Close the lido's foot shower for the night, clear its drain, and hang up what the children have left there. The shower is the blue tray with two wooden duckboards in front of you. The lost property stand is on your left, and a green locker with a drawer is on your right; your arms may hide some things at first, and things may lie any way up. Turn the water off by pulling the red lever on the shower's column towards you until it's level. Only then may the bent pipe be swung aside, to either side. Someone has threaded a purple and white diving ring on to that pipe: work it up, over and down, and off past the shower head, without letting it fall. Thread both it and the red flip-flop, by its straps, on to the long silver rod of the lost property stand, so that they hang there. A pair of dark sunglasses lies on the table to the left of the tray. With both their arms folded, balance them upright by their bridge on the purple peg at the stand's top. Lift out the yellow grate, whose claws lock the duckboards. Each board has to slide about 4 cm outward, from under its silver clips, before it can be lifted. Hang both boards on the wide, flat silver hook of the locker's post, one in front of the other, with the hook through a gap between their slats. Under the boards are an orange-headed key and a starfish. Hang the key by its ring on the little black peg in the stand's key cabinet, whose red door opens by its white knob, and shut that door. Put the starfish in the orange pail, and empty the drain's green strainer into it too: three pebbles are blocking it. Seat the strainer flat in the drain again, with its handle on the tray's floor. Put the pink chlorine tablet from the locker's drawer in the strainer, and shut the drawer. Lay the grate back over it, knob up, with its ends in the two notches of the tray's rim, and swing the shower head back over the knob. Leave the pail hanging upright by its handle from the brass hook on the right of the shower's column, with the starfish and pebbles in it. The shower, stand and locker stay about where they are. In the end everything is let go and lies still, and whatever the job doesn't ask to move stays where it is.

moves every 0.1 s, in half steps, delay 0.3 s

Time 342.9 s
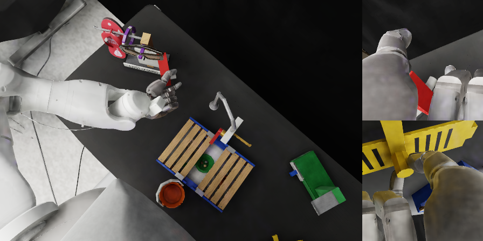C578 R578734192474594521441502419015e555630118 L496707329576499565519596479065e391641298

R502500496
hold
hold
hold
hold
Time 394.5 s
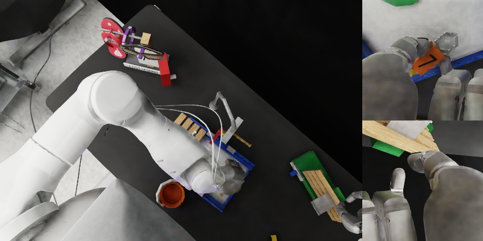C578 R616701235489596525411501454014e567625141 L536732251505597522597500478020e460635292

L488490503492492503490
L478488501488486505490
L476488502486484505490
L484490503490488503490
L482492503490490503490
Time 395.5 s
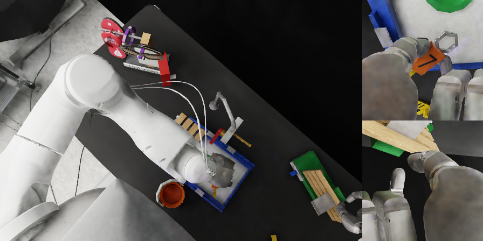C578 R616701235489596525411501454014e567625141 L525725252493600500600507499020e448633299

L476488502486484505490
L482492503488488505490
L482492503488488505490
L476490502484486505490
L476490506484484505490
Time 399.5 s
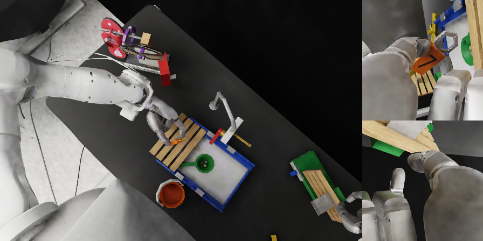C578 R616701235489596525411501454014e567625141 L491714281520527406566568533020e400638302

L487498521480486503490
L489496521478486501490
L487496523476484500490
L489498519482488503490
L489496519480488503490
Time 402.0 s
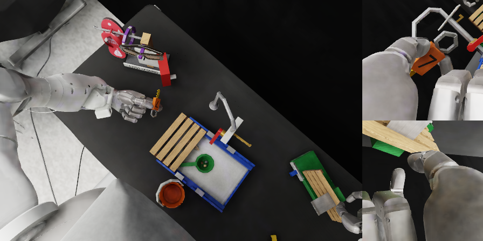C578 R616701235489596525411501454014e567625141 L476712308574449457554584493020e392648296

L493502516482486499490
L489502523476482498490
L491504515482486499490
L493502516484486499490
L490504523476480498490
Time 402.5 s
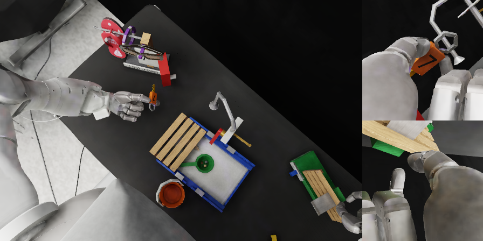C578 R616701235489596525411501454014e567625141 L474713314579441481557581485020e391648296

L491504515482486499490e485506491
L493502514484488499490e483506489
L489506519480482499490
L491504517482484499490
L493504514484488499490
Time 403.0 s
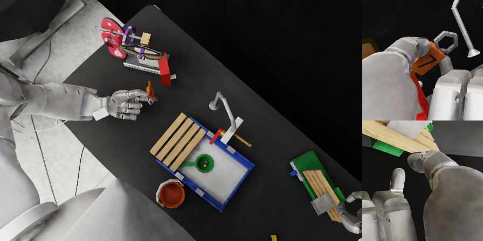C578 R616701235489596525411501454014e567625141 L472714318579439503560577480020e389649295

L493504516484488499490
L495504514486488499490
L495502512488488499490
L495502512488490499490
L495502512488492499490e487504491
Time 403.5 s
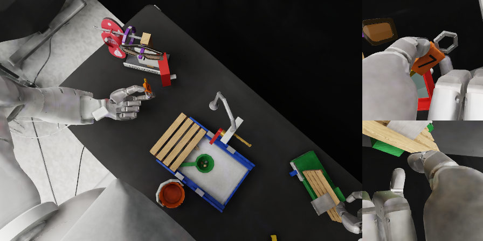C578 R616701235489596525411501454014e567625141 L470715323576440523564573476020e387649293

L495502510490492499490e485504489
L492506505490492499490
L496502508492492499490
L497500508494494500490
L498500506494496500490
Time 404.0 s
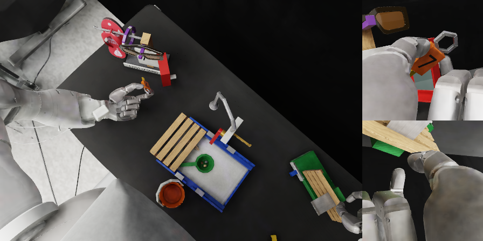C578 R616701235489596525411501454014e567625141 L469716325573442536567569475020e385649292

L498502506494496500490
L497502508494494500490
L498500506494494500490
L497500508492494499490
L497502508492494499490
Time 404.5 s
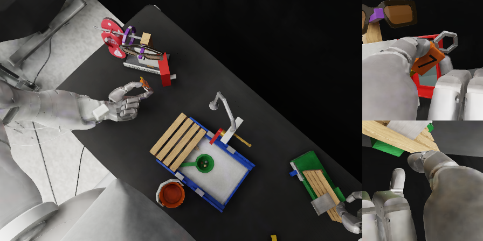C578 R616701235489596525411501454014e567625141 L468716327571444543569568474020e384649292

L497500508494494500490e491504491
L497500508494494500490e489504491
L494506504492494499490
L498502504494496500490
hold
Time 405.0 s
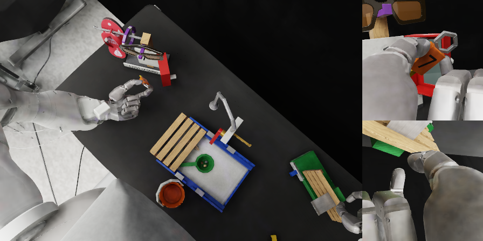C578 R616701235489596525411501454014e567625141 L467716329568447550571566474020e383649291

hold
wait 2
L497500512490490499490
L493504520482482497490
L491504515484484497490
L493504514484488499490
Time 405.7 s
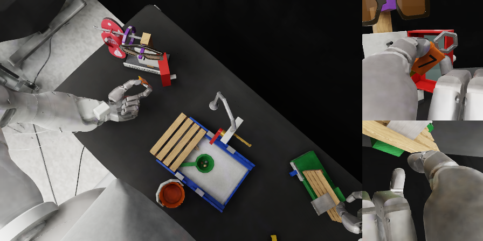C578 R616701235489596525411501454014e567625141 L467717330565450557572564473020e382648291

L493504516484488499490
L495502514484488499490
L495502512486488499490
L495502512490490499490
L495502512490490499490
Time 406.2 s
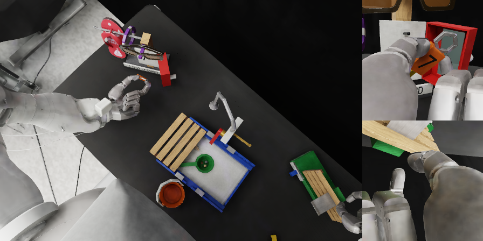C578 R616701235489596525411501454014e567625141 L465718334556459572577558474020e381647291

L495502510490492499490
L496502508492492499490
L497502508492492499490
L497502508492494499490
L498500506494496500490
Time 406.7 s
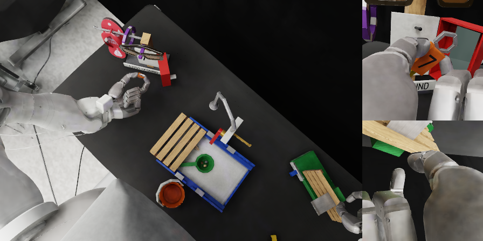C578 R616701235489596525411501454014e567625141 L464718337549466580580555475020e381646291

L498500506494496500490
L497500508494494500490
L498500506494494500490
L498502506494494500490
L497502508492494499490
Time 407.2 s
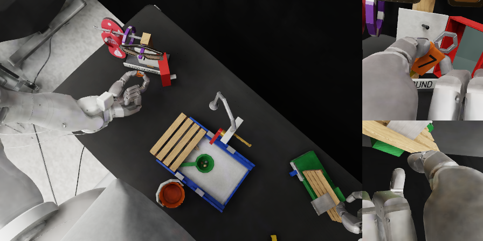C578 R616701235489596525411501454014e567625141 L463718339544471585581553476020e380645291

L497502508492494499490
L496500508494494500490
L497500508494494500490
L498500504496496500490
L500500502
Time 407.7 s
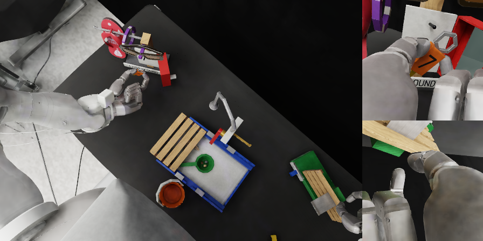C578 R616701235489596525411501454014e567625141 L462719341539477589583551477020e380645291

L500502502
hold
hold
hold
L501498510
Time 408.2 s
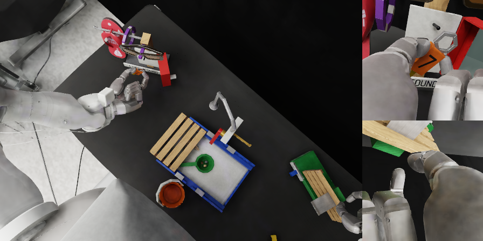C578 R616701235489596525411501454014e567625141 L462719341538478590583551478020e380644291

L503496520
L505496514
L505500512
L505502516
L505500516
L503500508
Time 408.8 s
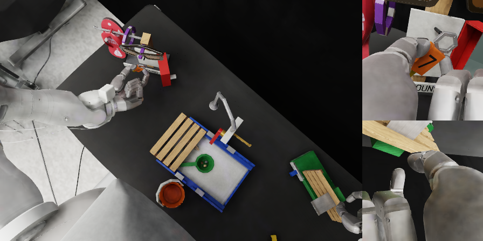C578 R616701235489596525411501454014e567625141 L463719345537478590583551478020e380644291

L503500508
L505500512
L505500512
L503500510
L503500508
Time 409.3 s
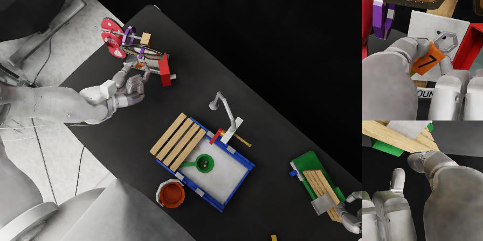C578 R616701235489596525411501454014e567625141 L464719348537478590583551478020e381645292

L504500506
L504502506
L503502508
L504502506
L502502506
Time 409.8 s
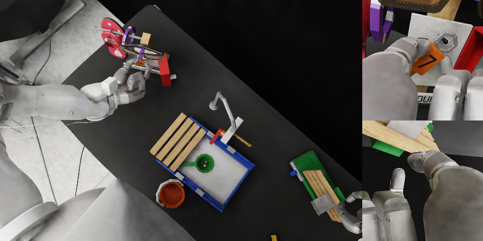C578 R616701235489596525411501454014e567625141 L464719351537478590583551478020e382646292

L502500506
L503500508
L504500504
L502502502
L502506504
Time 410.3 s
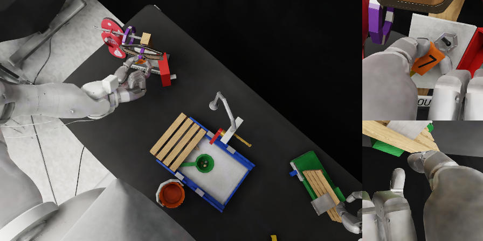C578 R616701235489596525411501454014e567625141 L465719353537478590583551478020e383647292

L502506504
L502506504
L502504504
hold
hold
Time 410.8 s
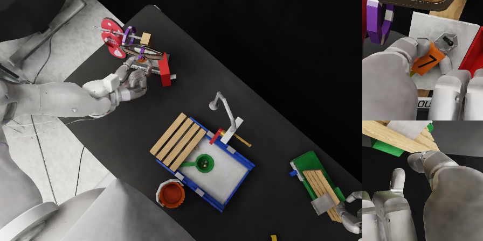C578 R616701235489596525411501454014e567625141 L465720354537478590583551478020e384648292

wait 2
L500500498500502500514
L500498498
L500498498500500500514
L500498498500500500506
hold
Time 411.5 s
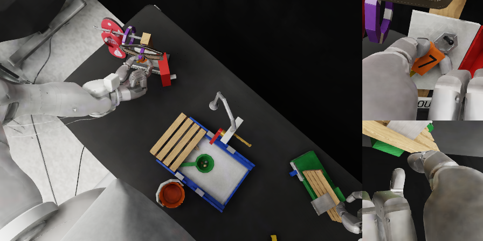C578 R616701235489596525411501454014e567625141 L465720354538478590583551477027e384648292

hold
L499496492
L497496486
L497498486
L497498486
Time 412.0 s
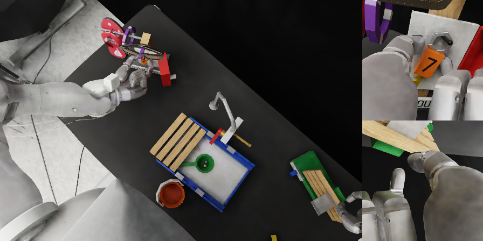C578 R616701235489596525411501454015e567625141 L466720353538478590583550477031e384647292

L497498488
L497498488
L499498490
L499498492
L499498492
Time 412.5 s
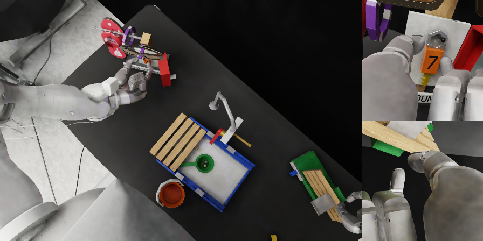C578 R616701235489596525411501454015e567625141 L465719349538478590583550477031e382646292

L497500492
L497500492
L499498492
L499498492
L499498492
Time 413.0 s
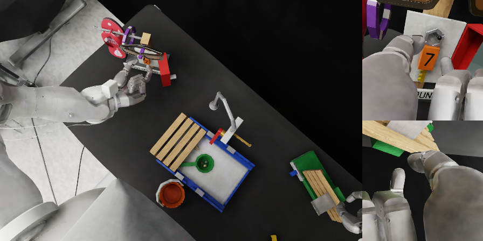C578 R616701235489596525411501454015e567625141 L465719347538478590583550477031e382646292

L499498492
L498500494
L496500494
L499498492
L498498494
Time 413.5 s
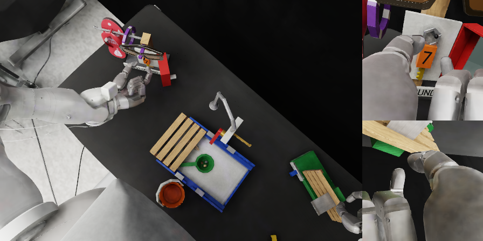C578 R616701235489596525411501454015e567625141 L465718346538478590583550477031e381645291

L498500496
hold
hold
hold
L499492490
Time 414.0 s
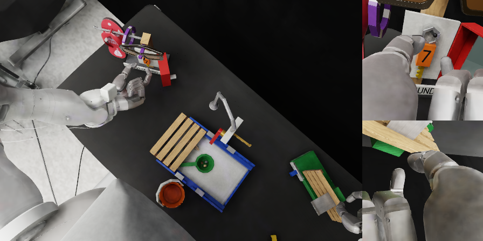C578 R616701235489596525411501454015e567625141 L464718344538478590583551477031e380644291

L497484482
L497482480502498498500
L495482482
L495484480
L497482480
L497482482500498498500
L497482482502498498509
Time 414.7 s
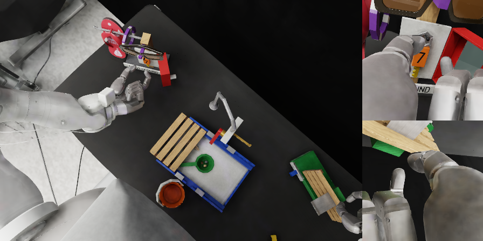C578 R616701235489596525411501454015e567625141 L464713339537477590584550478031e378642291

L501482480502498498509
L501482480
L501482480502498500500
L501482482504498498500
L501490490
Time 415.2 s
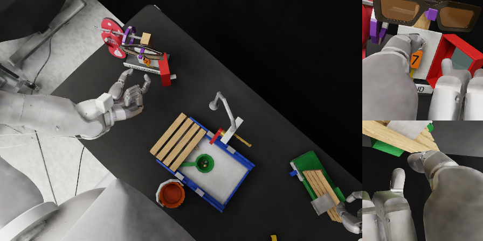C578 R616701235489596525411501454015e567625141 L464708333535476590585549480039e376639290

L505492490502498500517
L511486485504496500517
L515484483504496498508
L511490489
L514490493504496498514
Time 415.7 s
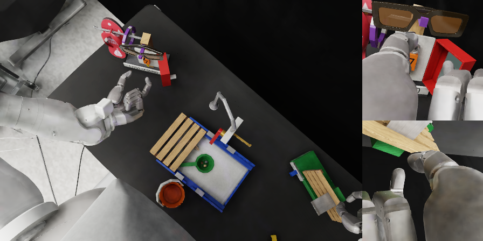C578 R616701235489596525411501454015e567625141 L465704330533473590586549484054e376639290

L522488495506494498514
L526488496506496498507
L522488497506496498500
L520490503506496498500
L522492507506494498500
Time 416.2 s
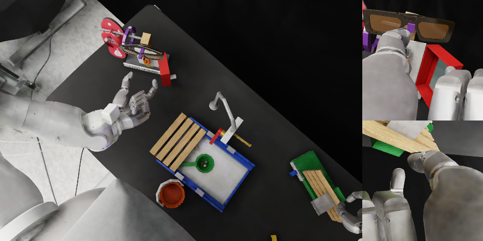C578 R616701235489596525411501454015e567625141 L470701328529468590587549490068e379642291

L522492507506494498500
L522492507506496498500
L518494507506496498500
L516494505506496500500
L516496505506496500500
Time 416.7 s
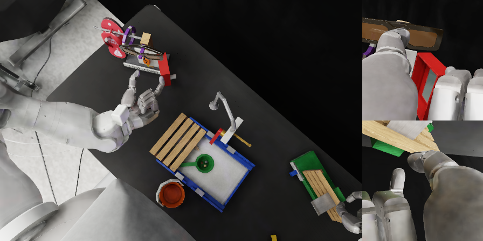C578 R616701235489596525411501454015e567625141 L475699329524463590588548497068e383647292

L514496505
L508496503
L506498504504498500500e501516492
L507500508506496500500e504522492
L506506504504496500500
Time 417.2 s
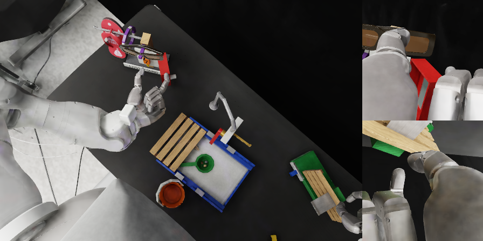C578 R616701235489596525411501454015e567625141 L478698330522459589588548501068e387650293

L508502504
L508500506502498500500
L506500506504498500500
L506500504504498500500
L506500504504496500500
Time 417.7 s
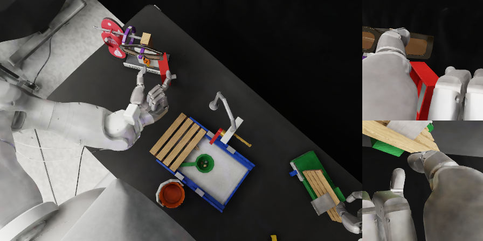C578 R616701235489596525411501454015e567625141 L480698332519456588588548506068e388654292

L506500504e503520490
L506500504504498498500e499520488
L504504504
L506500504502498500500
L508500506504496500500
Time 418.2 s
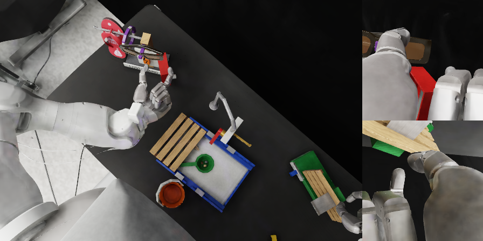C578 R616701235489596525411501454015e567625141 L481698334517452586587548510068e390656291

L508500506
L504500502
Le497508492
Le497508492
L500504498
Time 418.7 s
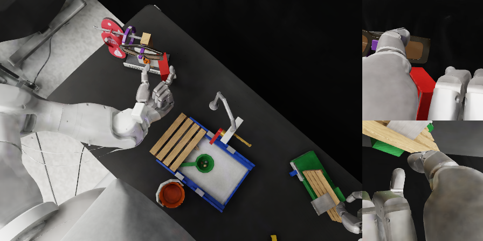C578 R616701235489596525411501454015e567625141 L483699335515450585587547513068e391659290

hold
hold
hold
hold
L500512500
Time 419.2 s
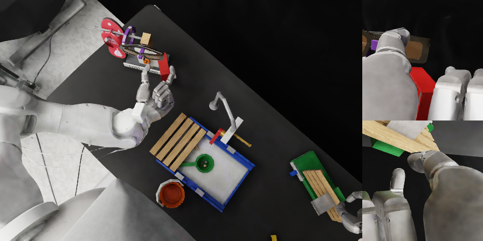C578 R616701235489596525411501454015e567625141 L483698335515450585587547513068e391660290

L500524500
L500526498
L500522498
L498522498e499522482
L494526496e495524480
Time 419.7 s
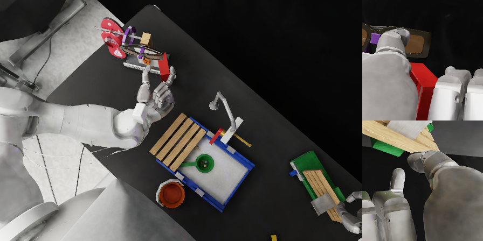C578 R616701235489596525411501454015e567625141 L483702335515450585587547513068e392662288

L494526494
L489508491500502504500
L479498487
L475500488500502504500
L475500490500504504500e473494488
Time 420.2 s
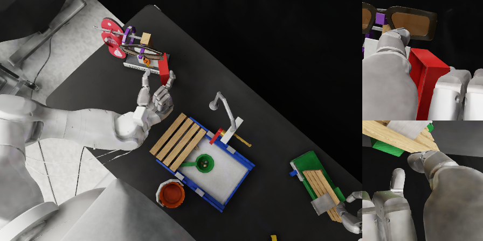C578 R616701235489596525411501454015e567625141 L482707334516450585587548512068e391665286

L474500492500504504500e471494486
L471502490500502506500
L474500492
L472500498500502504500
L472498500500504504500
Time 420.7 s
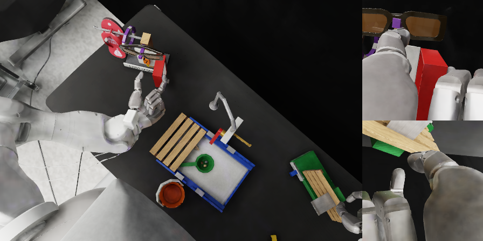C578 R616701235489596525411501454015e567625141 L475707331520451585585551509068e385661284

L470498502500502504500
L472500500500502504500e476486492
L474500504500502504500e479486491
L472502506500502504500
L471500508500502504500
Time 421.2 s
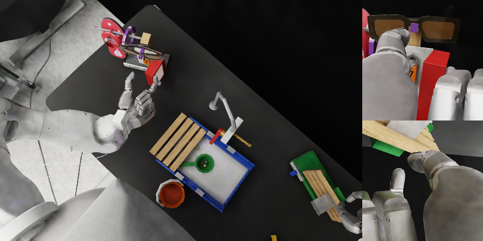C578 R616701235489596525411501454015e567625141 L468706331524452584584554507068e380656285

L473498508500502504500
L475498512500502504500
L475500514
L475500514500500504500
L477498515
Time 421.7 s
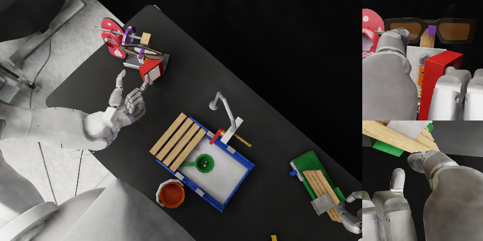C578 R616701235489596525411501454015e567625141 L461706333528453584582557505068e375651284

L481498517500502504500
L485498519
L487500517500500504500
L487500515
L487498513500502502500
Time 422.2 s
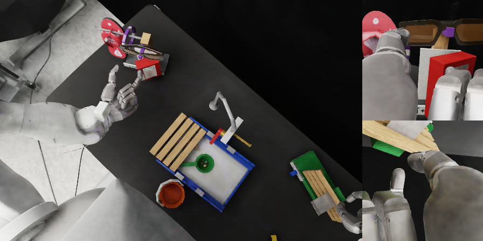C578 R616701235489596525411501454015e567625141 L455706337530454584580559504068e373646285

L491498511
L493500512
L495500512500500502500
L495498512
L495498510
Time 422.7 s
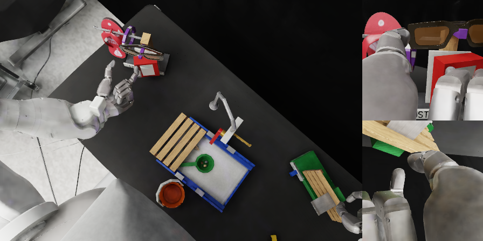C578 R616701235489596525411501454015e567625141 L453706340531455584579561503068e373643285

L495498510
L495498510502500502500
L496500508
L497500508
L497498508
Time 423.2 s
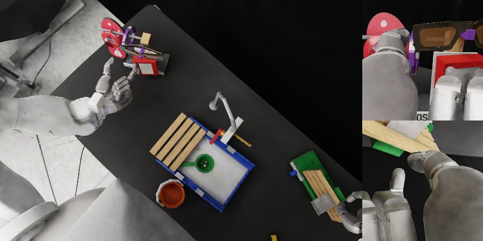C578 R616701235489596525411501454015e567625141 L452706343532455583578562503068e373643286

L498498506
L497498508500500502500
L497500508
L497500508
L497498508
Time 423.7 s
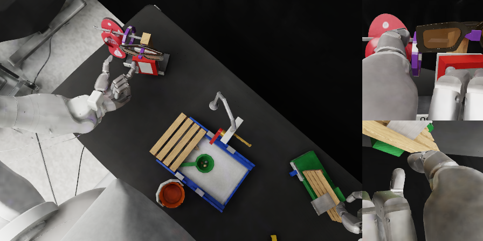C578 R616701235489596525411501454015e567625141 L451706344533455583578563503068e373642286

L497498508500502502500
L497498508
L498500504
hold
hold
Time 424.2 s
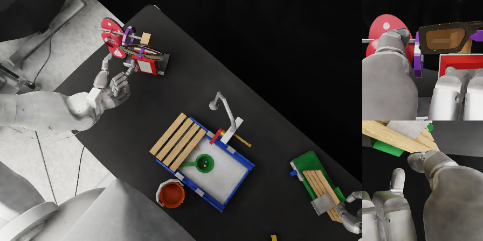C578 R616701235489596525411501454015e567625141 L450706346534456583577564502069e372642286

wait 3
L502498504
L502500506
L502500504
hold
L496496494
L495494488
L495494486
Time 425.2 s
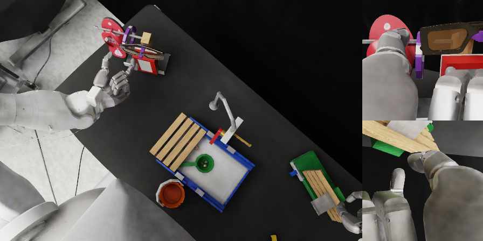C578 R616701235489596525411501454015e567625141 L450706347534456583577564502069e372641286

L497494486
L495496488
L495496488
L497496492
L497492488
